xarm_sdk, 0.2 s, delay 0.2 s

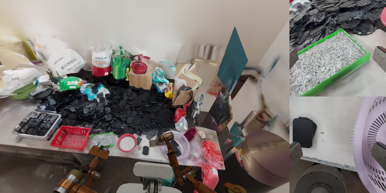R 454 -53 144, 26 6 -96, 20 -98 -1, 74. L 429 437 115, 93 -4 -37, -15 -95 -28, 84. Camera -92 30 1322, 70 5 -71, 8 -100 1
right.set_servo_cartesian([454.4, -52.6, 144.1, -179.7, -15.2, 11.6])
right.set_gripper_position(750)
left.set_servo_cartesian([429.1, 436.6, 115.0, -142.9, -62.3, -43.0])
left.set_gripper_position(847)

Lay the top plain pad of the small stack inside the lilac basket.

right.set_servo_cartesian([455.2, -0.2, 113.6, -179.6, -15.1, 7.8])
right.set_gripper_position(738)
left.set_servo_cartesian([429.1, 436.5, 115.0, -142.8, -62.3, -43.0])
left.set_gripper_position(839)
